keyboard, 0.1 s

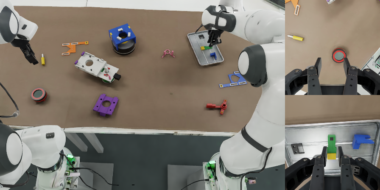R 400 977 812, -2 100 0, 17 0 -98, 25. L -452 786 561, 0 100 0, 50 0 -87, 48. Camera 1031, 2 90 44, 100 -2 0

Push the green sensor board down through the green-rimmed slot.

L> x1
